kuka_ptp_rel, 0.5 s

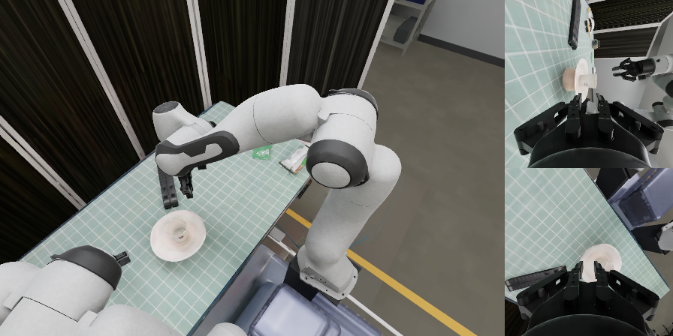R joints 9 -4 9 -130 11 120 97, 449 -70 232, -15 11 -98, -75 63 18, 24. L joints 11 30 13 -118 -58 81 21, 460 220 150, -17 -95 -25, -4 -24 97, 30. Camera -57 167 1049, 40 -45 -80, -75 -67 0

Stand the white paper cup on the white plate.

R: PTP_REL {A1 0.36, A2 0.35, A3 -0.04, A4 0.18, A5 -0.03, A6 0.14, A7 0.23}
L: GRIP(29.7)
